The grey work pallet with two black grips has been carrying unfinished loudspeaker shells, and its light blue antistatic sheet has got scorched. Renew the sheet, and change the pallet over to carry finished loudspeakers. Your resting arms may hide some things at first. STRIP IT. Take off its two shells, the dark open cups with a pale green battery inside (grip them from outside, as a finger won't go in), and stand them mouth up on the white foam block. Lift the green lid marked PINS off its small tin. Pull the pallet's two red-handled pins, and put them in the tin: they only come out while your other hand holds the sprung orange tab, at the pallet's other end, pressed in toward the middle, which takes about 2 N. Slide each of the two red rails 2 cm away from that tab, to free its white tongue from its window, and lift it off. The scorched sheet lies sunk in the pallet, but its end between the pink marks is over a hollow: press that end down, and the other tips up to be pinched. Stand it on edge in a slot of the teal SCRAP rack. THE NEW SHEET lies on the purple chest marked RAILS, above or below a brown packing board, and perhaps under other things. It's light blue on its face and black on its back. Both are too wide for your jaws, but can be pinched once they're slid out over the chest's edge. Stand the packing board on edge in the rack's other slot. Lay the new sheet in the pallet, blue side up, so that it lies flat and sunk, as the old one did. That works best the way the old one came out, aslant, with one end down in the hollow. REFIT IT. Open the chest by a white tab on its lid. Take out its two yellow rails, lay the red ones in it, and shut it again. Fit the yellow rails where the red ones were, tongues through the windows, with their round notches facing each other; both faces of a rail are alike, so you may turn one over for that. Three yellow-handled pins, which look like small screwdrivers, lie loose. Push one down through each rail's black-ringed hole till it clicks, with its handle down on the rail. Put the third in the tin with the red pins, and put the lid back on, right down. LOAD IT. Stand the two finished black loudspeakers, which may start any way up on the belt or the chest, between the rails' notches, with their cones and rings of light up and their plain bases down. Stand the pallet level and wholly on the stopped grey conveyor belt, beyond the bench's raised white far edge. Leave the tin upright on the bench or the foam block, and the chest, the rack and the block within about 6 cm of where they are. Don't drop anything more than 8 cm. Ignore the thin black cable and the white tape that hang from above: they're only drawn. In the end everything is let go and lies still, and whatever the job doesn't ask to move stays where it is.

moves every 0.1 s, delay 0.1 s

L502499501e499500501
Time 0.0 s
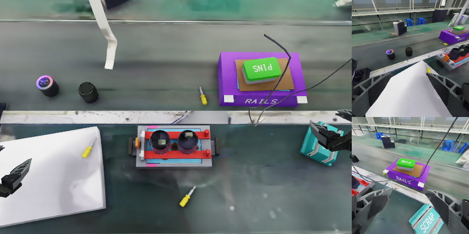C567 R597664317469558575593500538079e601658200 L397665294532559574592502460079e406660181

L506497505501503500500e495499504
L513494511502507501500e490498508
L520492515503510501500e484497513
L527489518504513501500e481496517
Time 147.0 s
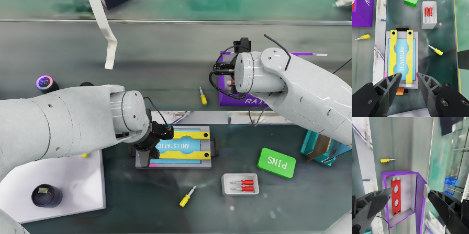C567 R543666356501581558501442581080e601610269 L486683302526597500499500400033e436559262

R498538466
R499542470
R499545473
R499541479
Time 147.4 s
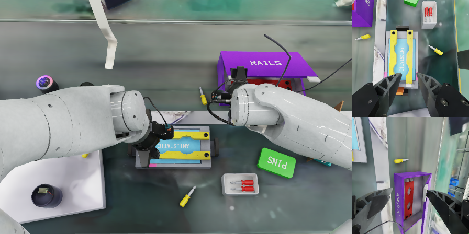C567 R542680345501581559501441581080e605616265 L486683302526597500499500400033e436559262

R500535484e501504499
R501527490e500507500
R500526492
R499521493
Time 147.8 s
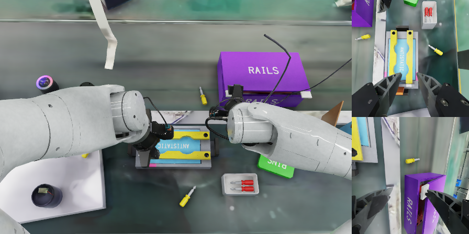C567 R543693340501581558501442581080e606618265 L486683302526597500499500400033e436559262

R500515495
R500510498
R500509498
R500506498
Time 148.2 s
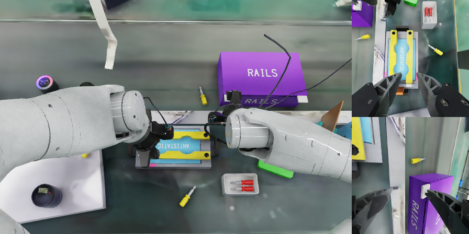C567 R543698339501582558501442582080e605620265 L486683302526597500499500400033e436559262

R500503499
R499497492
R499492486
R497478478499496498460e504474490
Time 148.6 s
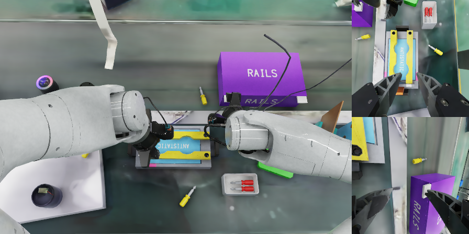C567 R542699337501582557501443582080e605618265 L486683302526597500499500400033e436559262

R496466476499492496460
R490466495497480491460
R485472516494469486476
R485479529494465483488
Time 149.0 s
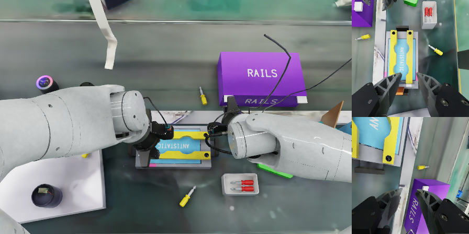C567 R538690331496586551478449583031e604605264 L486683302526597500499500400033e436559262

R484486533494466483500
R484496531493466483500
R484501531493466483500
R487511526492466483500e466500530
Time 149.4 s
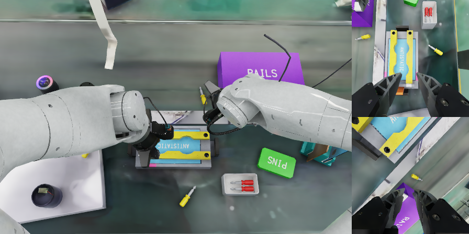C567 R530686342493592539428468562024e590593274 L486683302526597500499500400033e436559262

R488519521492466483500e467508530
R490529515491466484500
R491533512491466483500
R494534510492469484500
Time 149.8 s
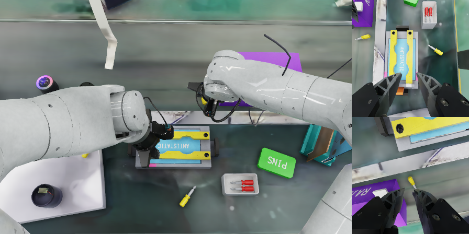C567 R525694350500596526402495518024e577594284 L486683302526597500499500400033e436559262

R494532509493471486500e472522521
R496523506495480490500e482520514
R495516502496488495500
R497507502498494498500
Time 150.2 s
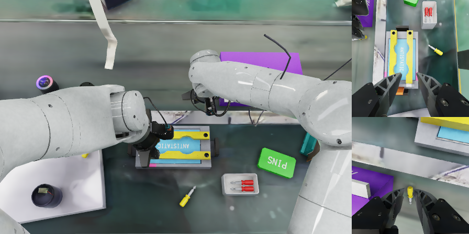C567 R524705353509598520402513482024e566600291 L486683302526597500499500400033e436559262

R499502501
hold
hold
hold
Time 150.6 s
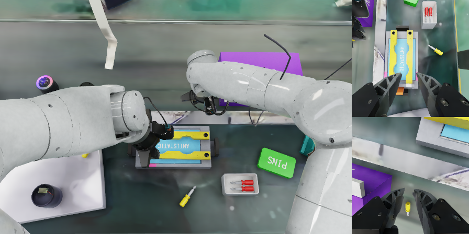C567 R523706353510598519403514479024e565602292 L486683302526597500499500400033e436559262

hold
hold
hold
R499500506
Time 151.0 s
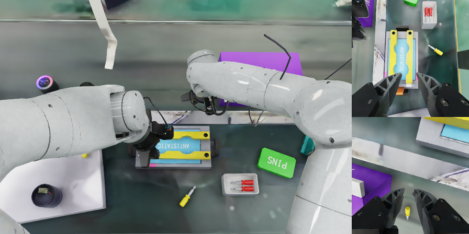C567 R523706353510598519403514479024e565602292 L486683302526597500499500400033e436559262

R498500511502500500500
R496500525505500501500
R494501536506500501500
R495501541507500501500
